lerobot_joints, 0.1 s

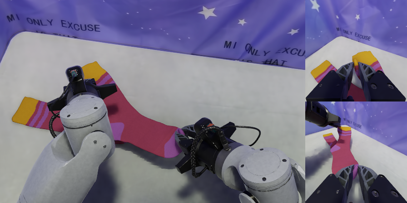R joints -82 -36 57 -125 47 40 2, 396 -62 98, 53 59 -62, 74 -67 0, 12. L joints 83 -83 -67 -112 -50 40 77, 484 198 101, 70 38 -61, 47 -88 0, 10. Camera 101 -44 798, 46 8 -88, 17 -99 0
{"right_j1.pos": -82.4, "right_j2.pos": -36.4, "right_j3.pos": 56.9, "right_j4.pos": -124.6, "right_j5.pos": 46.7, "right_j6.pos": 39.9, "right_j7.pos": 1.7, "right_grip.pos": 16, "left_j1.pos": 83.4, "left_j2.pos": -82.7, "left_j3.pos": -66.6, "left_j4.pos": -112.0, "left_j5.pos": -49.7, "left_j6.pos": 40.1, "left_j7.pos": 77.2, "left_grip.pos": 13}

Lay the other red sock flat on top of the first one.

{"right_j1.pos": -68.8, "right_j2.pos": -42.1, "right_j3.pos": 48.2, "right_j4.pos": -114.9, "right_j5.pos": 40.1, "right_j6.pos": 40.2, "right_j7.pos": 14.9, "right_grip.pos": 7, "left_j1.pos": 87.6, "left_j2.pos": -85.0, "left_j3.pos": -72.0, "left_j4.pos": -114.3, "left_j5.pos": -46.3, "left_j6.pos": 38.2, "left_j7.pos": 80.5, "left_grip.pos": 3}
